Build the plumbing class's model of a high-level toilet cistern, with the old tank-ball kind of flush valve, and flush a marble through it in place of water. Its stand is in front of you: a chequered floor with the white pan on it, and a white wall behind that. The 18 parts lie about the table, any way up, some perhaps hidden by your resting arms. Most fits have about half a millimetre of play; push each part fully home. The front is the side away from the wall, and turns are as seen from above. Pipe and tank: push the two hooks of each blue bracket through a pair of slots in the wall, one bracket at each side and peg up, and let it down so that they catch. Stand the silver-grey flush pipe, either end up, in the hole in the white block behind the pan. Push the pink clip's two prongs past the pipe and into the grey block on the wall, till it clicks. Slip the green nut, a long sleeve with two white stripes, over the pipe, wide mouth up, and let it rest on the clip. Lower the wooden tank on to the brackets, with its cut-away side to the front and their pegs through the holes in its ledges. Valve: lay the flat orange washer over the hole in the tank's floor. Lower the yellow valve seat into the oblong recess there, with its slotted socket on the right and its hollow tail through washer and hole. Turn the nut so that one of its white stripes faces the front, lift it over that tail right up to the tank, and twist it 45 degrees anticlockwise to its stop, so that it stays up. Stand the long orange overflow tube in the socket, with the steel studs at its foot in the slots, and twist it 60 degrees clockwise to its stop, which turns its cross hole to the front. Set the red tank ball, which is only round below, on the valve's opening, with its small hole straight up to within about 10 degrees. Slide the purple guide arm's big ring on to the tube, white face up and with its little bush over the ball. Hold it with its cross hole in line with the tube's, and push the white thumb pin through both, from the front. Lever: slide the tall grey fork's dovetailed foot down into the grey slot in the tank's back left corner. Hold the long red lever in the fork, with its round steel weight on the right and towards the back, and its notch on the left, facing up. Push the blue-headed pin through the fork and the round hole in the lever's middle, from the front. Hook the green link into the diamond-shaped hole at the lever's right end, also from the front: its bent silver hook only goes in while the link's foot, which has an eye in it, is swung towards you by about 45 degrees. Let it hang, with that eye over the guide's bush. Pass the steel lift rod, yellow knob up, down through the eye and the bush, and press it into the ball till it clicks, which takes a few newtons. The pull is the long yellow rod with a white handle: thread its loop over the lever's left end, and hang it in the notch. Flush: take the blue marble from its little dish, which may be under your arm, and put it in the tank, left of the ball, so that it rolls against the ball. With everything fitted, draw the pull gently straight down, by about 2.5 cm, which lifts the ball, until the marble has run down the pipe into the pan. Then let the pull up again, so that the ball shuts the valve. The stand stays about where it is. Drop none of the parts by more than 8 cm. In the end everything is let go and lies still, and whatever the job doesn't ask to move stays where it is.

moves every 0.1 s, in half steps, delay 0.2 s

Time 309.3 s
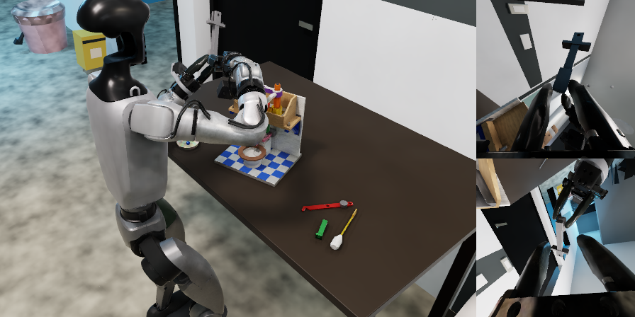C537 R489620524464521591407482468042e508620439 L483626537572436526447425461023e424668492

R491514530
R495512520
R495510514
R496508508
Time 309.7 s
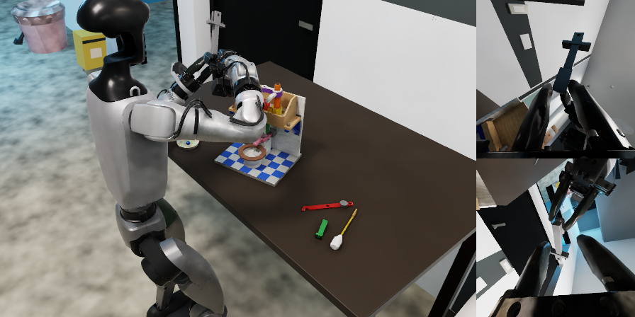C537 R486620529464519591407480468042e508621444 L483626537572436526447425461023e424668492

R496508504
R498506502
R496506502
R496506502
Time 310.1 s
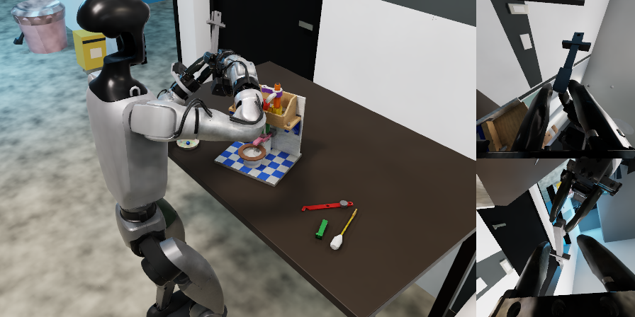C537 R486621531465519592407480469042e507622445 L483626537572436526447425461023e424668492

R496504500
R498504500
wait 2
R498500500500500500460
R498500500500500500460
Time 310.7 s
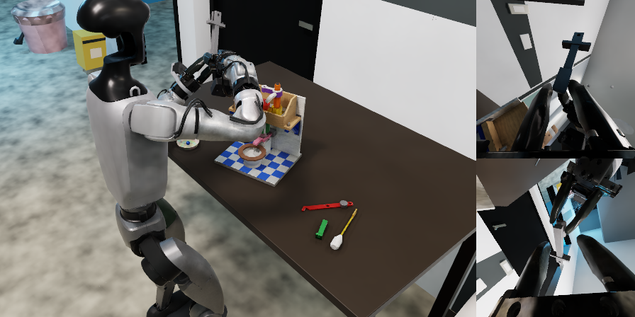C537 R486621531465520591407480469042e507622445 L483626537572436526447425461023e424668492

R498500500500500500473
R500500500500500500493
hold
hold
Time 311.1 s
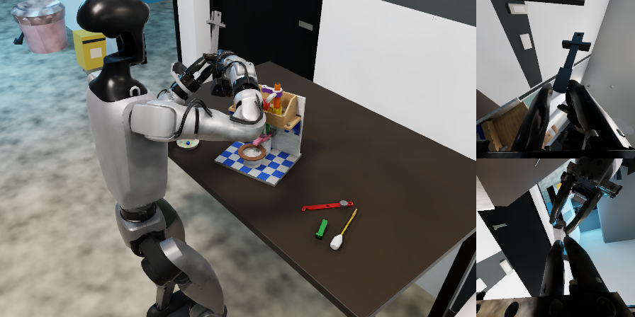C537 R485621531465520592407481469000e507622445 L483626537572436526447425461023e424668492

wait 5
R500500500500500500540
R500500500500500500540
R500500500500500500531
R500500500500500500511
hold
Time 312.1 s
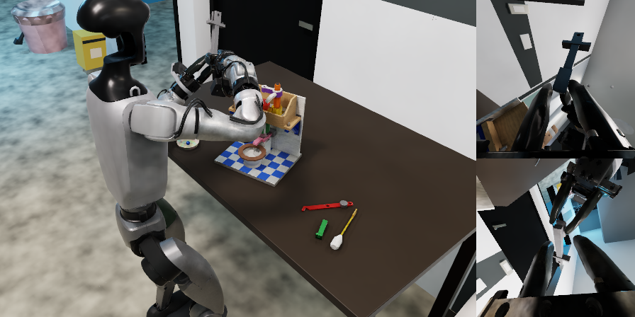C537 R485621531465520592407481469035e507622445 L483626537572436526447425461023e424668492

hold
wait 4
R507496488498496498500
R513492475498492494500
R519490467498490492500
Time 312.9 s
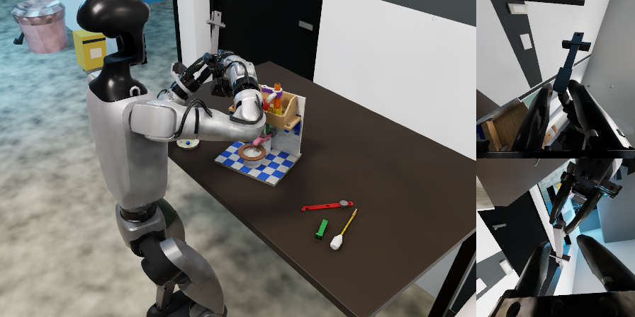C537 R485621531465520591407481468042e507621445 L483626537572436526447425461023e424668492

R520486465498490492500
R520486465498490492500
R522486465498492492500
R521472475500502492500 L495502524502492498490
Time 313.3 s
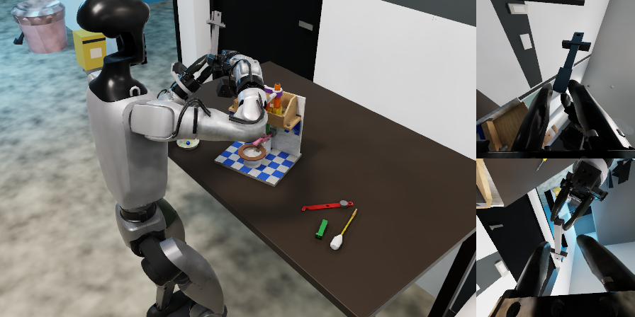C537 R488620525460523589409484463042e508618441 L483626537572436526447425461023e424668492

R519458485502512490500 L492504546504484498490
R490452460496510492500 L504548554492480506490
R461454428486504497500 L518592549481480513490
R461472442486498501500e496464460 L517576529484488511490e500500492
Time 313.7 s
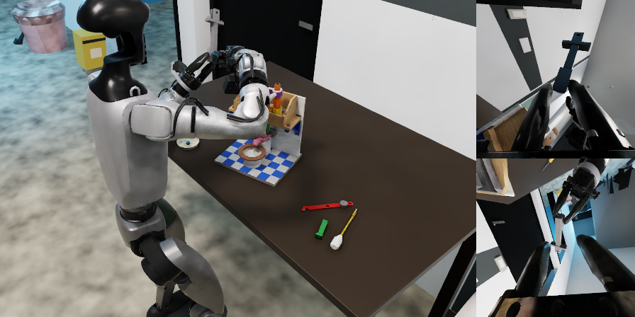C537 R492615521463526589407489465042e509614437 L483626541570434528448426458023e425668493

R441516433478478511500 L523570477489506517490
R462528456483482513500e497502478 L514540465496512510490e477502487
R479522473488490509500e499504486 L509520476498508506490e482502495
R462528456483480513500 L518530457496516510490
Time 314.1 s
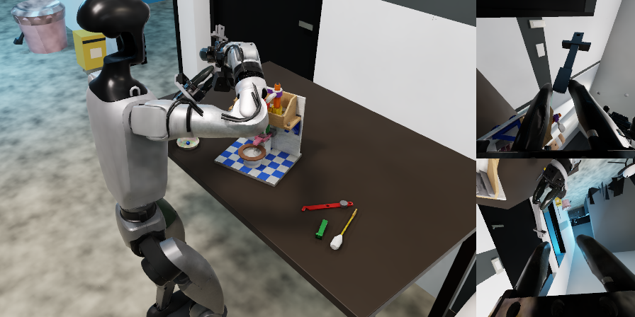C537 R484612510459534585409486461042e508609431 L486639544573443537456419463023e424668492

R471568443473478527500 L515534439497522512490
R485598441466480538500 L513522423502530510490
R544588494479512523500 L507500438508526506490
R592574538488538505500 L502496454508518504490
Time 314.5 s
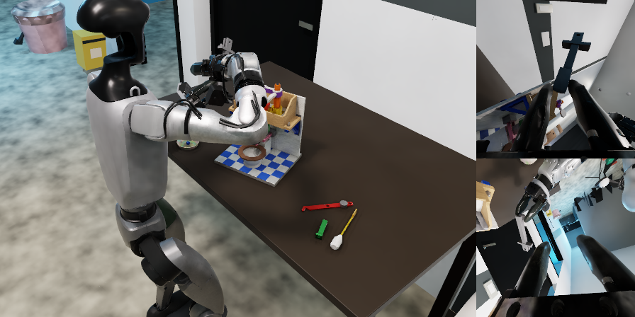C537 R478620502445537574417469453042e508612427 L488645535580448531457415469023e421668489

R602552553496546494500 L499496476504510502490
R594542546498544490500 L500500490
R554532538498528492500
R518528537498514496500
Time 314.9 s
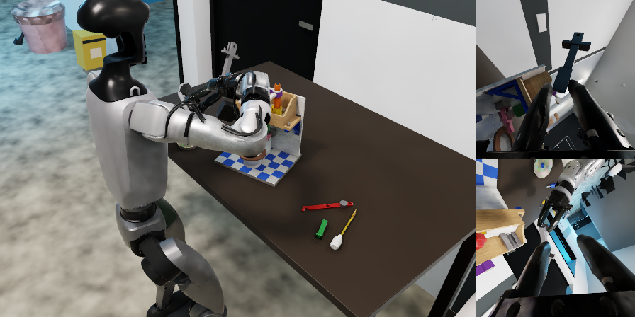C537 R490632506456540580412464471042e508618427 L489644528583449520456416470023e418668488

R503518524
R504508510
R506504500
R504502500
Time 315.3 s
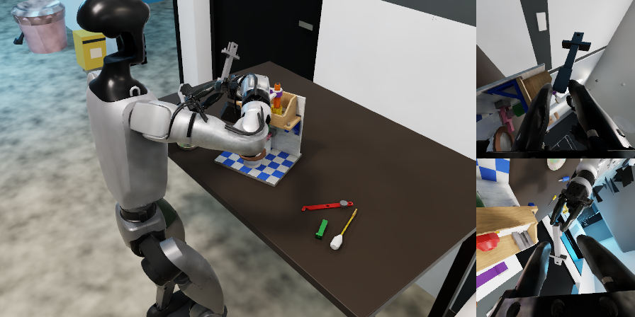C537 R494636512464542583409465478042e508620430 L489644528584449520456416470023e418668488

hold
R504502500
hold
R500506504502504508500
R498510510505508514500
R498506508503508514500
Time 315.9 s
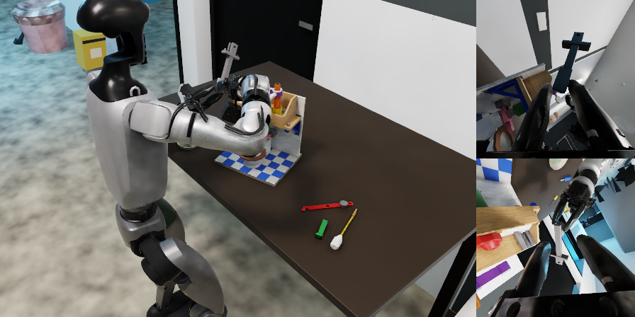C537 R494636512465542584408466479042e508620430 L489644528584449520456416470023e418668488

R498498504502504508500
R496502506502504510500
R497506512505508516500
R491510522505508512500
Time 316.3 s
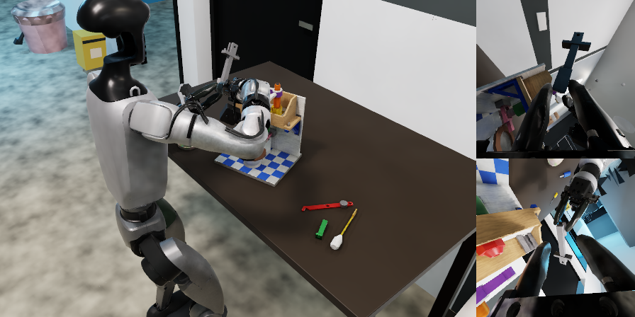C537 R495638513467539586410460483042e508623431 L489644528584449520456415470023e418668488

R487510531502504506500
R487510533
R491512528
R495510520
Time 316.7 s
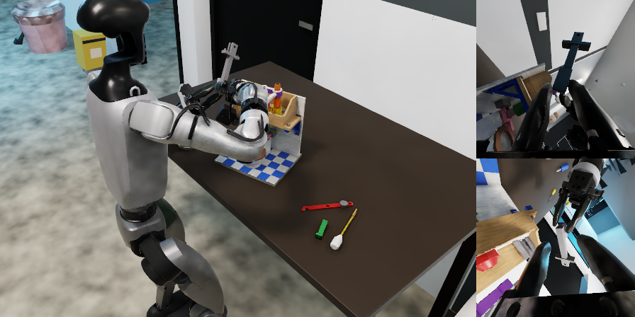C537 R493640517467536587412455485042e507626433 L489644528584449520456415470023e418668488

R495506514
R496502506
hold
hold
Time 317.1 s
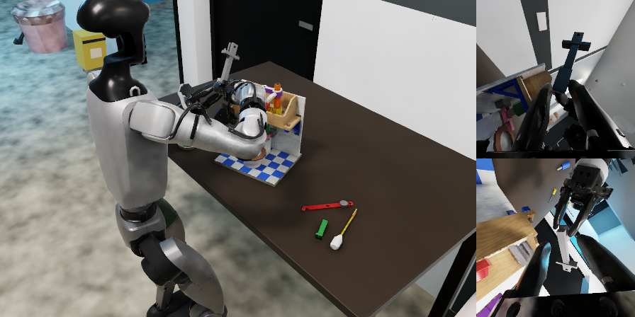C537 R492641521468536587412455486042e507627436 L489644528584449520456415470023e418668488

hold
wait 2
R498500500502500500460
R498500500500500500460
R500500500500500500474
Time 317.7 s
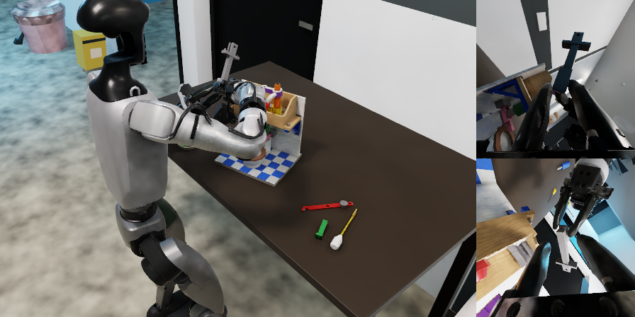C537 R492641521468536588412456486034e507627437 L489644528584449520456415470023e418668488

R500500500500500502493
hold
hold
hold
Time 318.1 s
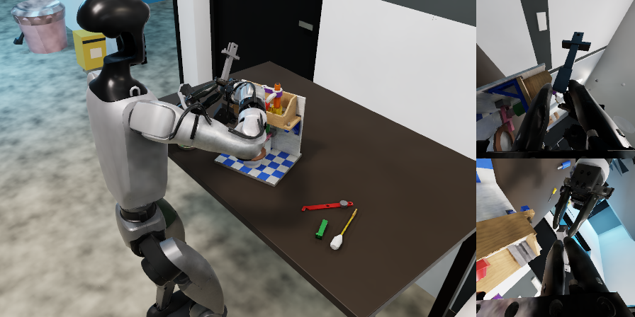C537 R492641521468536588412456485000e507627437 L489644528584449520456415470023e418668488

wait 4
R500500500500500500540
R500500500500500500540
R500500500500500500531
R500500500500500500512
hold
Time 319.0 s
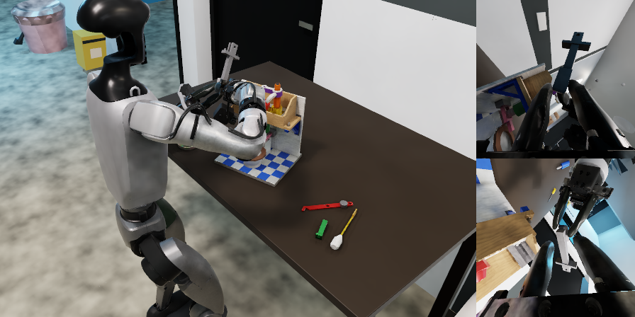C537 R492641521467536588412455485035e507627437 L489644528584449520456415470023e418668488

hold
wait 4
R503494488498496494500
R509488476498494490500
R511482467497492486500
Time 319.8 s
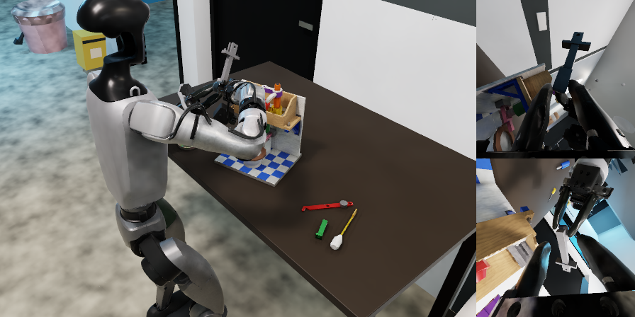C537 R492641521467535588412455485042e507627437 L489644528584449520456415470023e418668488

R510480465497492486500
R508480466497490486500
R510482465495490486500
R501502472496494492500 L498500500494500500490
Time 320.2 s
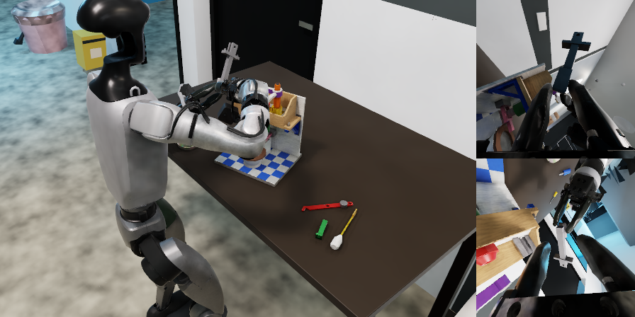C537 R494639516466539586410460483042e508624433 L489644528584449520456415470023e418668488

R491522474494496500500 L496502500486500499490
R487548473490502510500 L496498500488500499490
R493564470489506515500 L498496500494500498490
R493574468487510519500 L500496500
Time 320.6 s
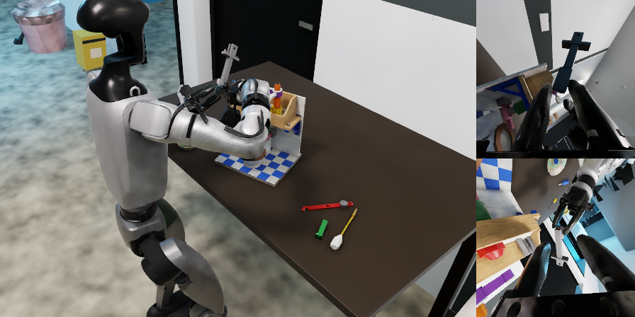C537 R493640510463543583410461480042e508622429 L489645528584451522456414474023e418668488

R495550480490506510500
R516504503496510504500
R531472521500514502500
R535466522500516504500
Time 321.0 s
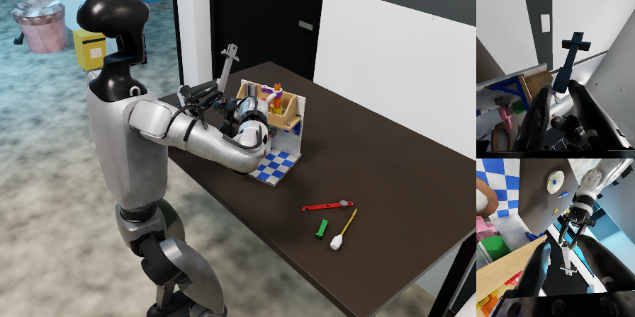C537 R492649506462544582414452486042e506626425 L489645528584451523456414475023e418668487

R519466517502508502500
R507468512504502498500
R498472508
R498476508504500496500
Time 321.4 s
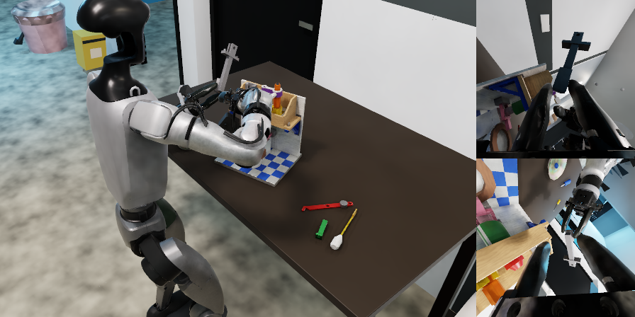C537 R496644509467543584413451491042e507624427 L489645528584451522456414475023e418668487

R498480506
R500488504
R498488502502498496500
R498486504
